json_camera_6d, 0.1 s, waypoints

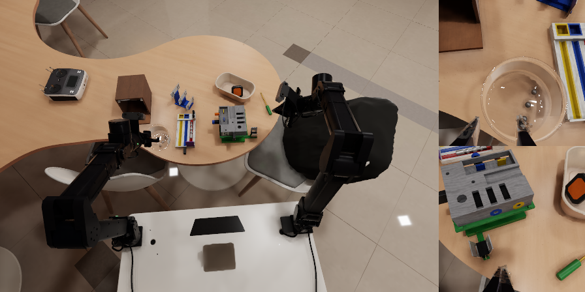R 214 -134 925, -71 7 70, 35 -83 43, 0. L -294 -42 946, 10 -27 96, 99 5 -9, 29. Camera 927, -1 -47 -88
{"right": {"position": [0.214, -0.134, 0.925], "rotation": [-0.610, -0.554, -0.567, 0.350, -0.830, 0.435], "gripper": 0.000}, "left": {"position": [-0.294, -0.042, 0.946], "rotation": [0.021, -0.962, -0.273, 0.995, 0.048, -0.093], "gripper": 0.029}}

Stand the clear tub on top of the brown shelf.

{"right": {"position": [0.214, -0.134, 0.925], "rotation": [-0.610, -0.555, -0.566, 0.351, -0.829, 0.435], "gripper": 0.000}, "left": {"position": [-0.301, -0.042, 0.948], "rotation": [0.062, -0.964, -0.258, 0.994, 0.083, -0.072], "gripper": 0.027}}
